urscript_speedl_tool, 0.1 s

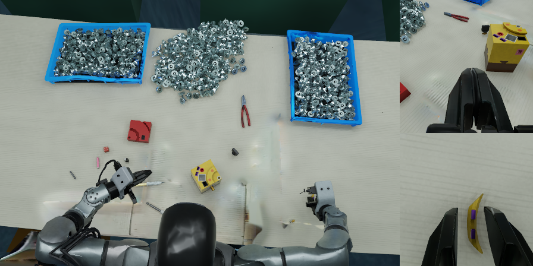R 385 1139 145, -4 87 49, 100 0 8, 23. L -145 1009 203, 81 33 49, 52 -1 -85, 0. Camera 1158, 1 95 31, 100 -1 0

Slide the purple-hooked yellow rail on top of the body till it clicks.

speedl(in_tool([0.000, 0.000, 0.000, 0.00, 0.00, 0.00]), a=5) # right
rq_move(184) # right
speedl(in_tool([0.000, 0.000, 0.000, 0.00, 0.00, 0.00]), a=5) # left
rq_move(255) # left
